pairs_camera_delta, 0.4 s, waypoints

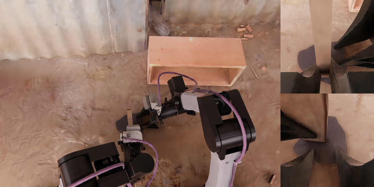R -2 106 886, -94 30 15, -21 -88 42, 40. L -32 124 856, -7 -83 55, 100 -8 1, 13. Camera 864, 1 -43 -90

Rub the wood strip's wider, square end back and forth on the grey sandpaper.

R: position x=+13 y=+16 z=+21 rotation rx=-1.0 ry=+6.4 rz=-2.1 grip=-1 | L: position x=-4 y=-22 z=+15 rotation rx=-0.6 ry=-1.7 rz=+0.0 grip=-13
